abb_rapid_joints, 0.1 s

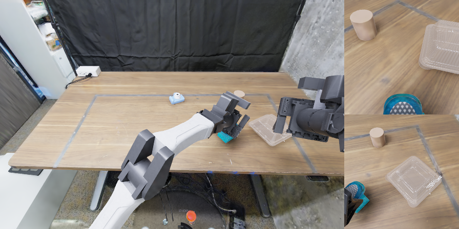R joints -15 73 71 -41 0 0, 328 -337 222, 72 -19 -67, -26 -97 1, 73. L joints -45 145 127 -16 2 1, 467 -221 70, 56 -61 -56, -74 -68 1, 74. Camera 12 11 625, 69 2 -72, 2 -100 -1
T_ROB_R: MoveAbsJ [-14.8,72.6,71.3,-40.5,0.0,-0.2], vmax, fine, tool0;
T_ROB_R: g_MoveTo 72.8;
T_ROB_L: MoveAbsJ [-44.8,144.8,126.8,-16.3,2.3,1.4], vmax, fine, tool0;
T_ROB_L: g_MoveTo 74.0;

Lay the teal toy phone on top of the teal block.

T_ROB_L: MoveAbsJ [-44.8,144.6,129.1,-19.2,2.3,1.4], vmax, fine, tool0;
T_ROB_L: g_MoveTo 73.9;
